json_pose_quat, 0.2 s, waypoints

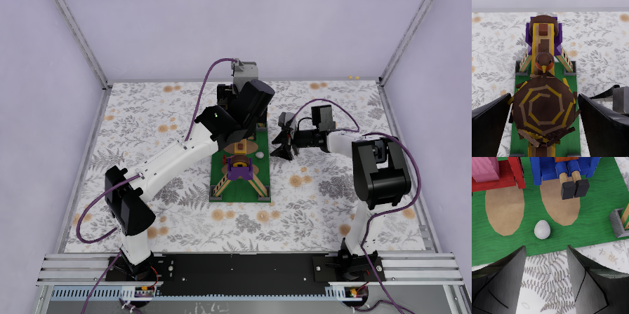R 384 -104 70, 16 92 -37, 99 -17 0, 45. L 387 5 284, 91 -1 -43, -1 -100 -1, 77. Camera -169 11 944, 51 1 -86, 1 -100 -1
{"right": {"position": [0.384, -0.104, 0.070], "rotation": [0.361, -0.633, -0.534, -0.429], "gripper": 0.045}, "left": {"position": [0.387, 0.005, 0.284], "rotation": [0.002, -0.844, 0.009, -0.536], "gripper": 0.077}}

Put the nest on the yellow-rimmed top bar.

{"right": {"rotation": [0.361, -0.634, -0.534, -0.428]}, "left": {"position": [0.386, 0.007, 0.277], "rotation": [0.006, -0.845, 0.010, -0.534], "gripper": 0.037}}
